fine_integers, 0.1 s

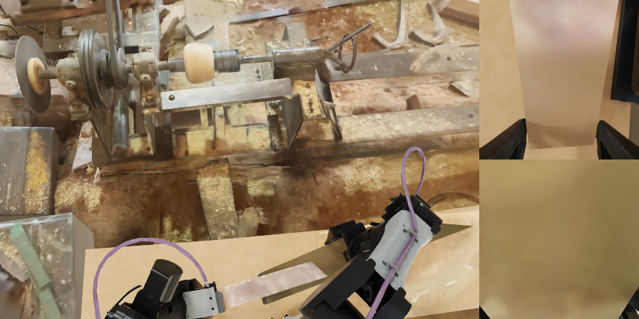R 167 -305 111, -12 42 -90, -96 -29 -1, 75. L 95 -2 79, 6 -57 -82, -99 -15 3, 50. Camera 80 -78 1011, 36 -3 -93, -7 -100 0
16747,-30502,11121,-22683,16818,5097,7466,9481,-181,7927,20206,-17202,6092,4975

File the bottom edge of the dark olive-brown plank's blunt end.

16727,-30495,11128,-22702,16801,5115,3357,10881,-4838,12129,20549,-16798,6403,4612
